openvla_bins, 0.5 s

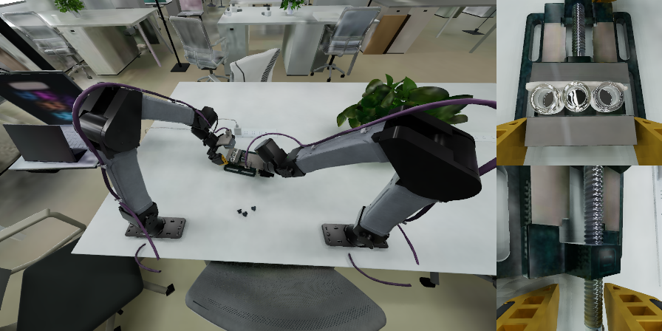R 65 -8 639, -24 -6 97, 19 -98 -2, 33. L -91 -49 654, 63 56 54, -26 81 -53, 80. Camera 554, -2 -55 -83

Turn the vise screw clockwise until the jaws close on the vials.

131 130 126 177 141 125 29 128 128 128 128 128 128 192
